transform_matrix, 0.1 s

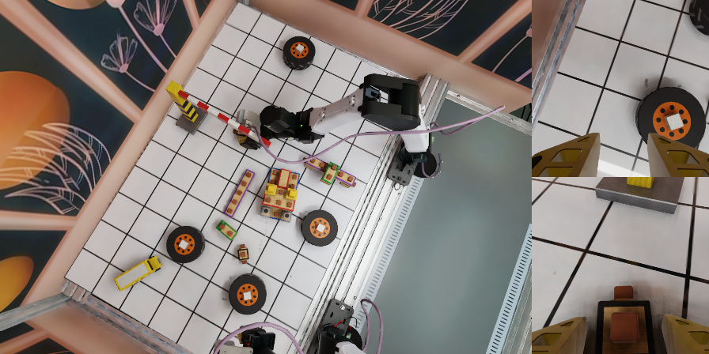R 513 -128 23, 79 25 -57, 30 -95 -1, 51. L 238 382 183, 54 17 -83, 30 -95 0, 27. Camera 302 123 924, 8 -16 -98, -89 -46 0
right matrix: 0.542 0.298 0.786 0.513 0.163 -0.955 0.250 -0.128 0.825 -0.007 -0.566 0.023; gripper: 0.051
left matrix: 0.789 0.298 0.537 0.238 0.245 -0.955 0.170 0.382 0.563 -0.002 -0.826 0.183; gripper: 0.027

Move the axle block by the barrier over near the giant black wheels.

right matrix: 0.542 0.298 0.786 0.513 0.162 -0.955 0.250 -0.128 0.825 -0.007 -0.565 0.023; gripper: 0.018
left matrix: 0.790 0.297 0.537 0.238 0.243 -0.955 0.170 0.382 0.563 -0.003 -0.826 0.183; gripper: 0.028
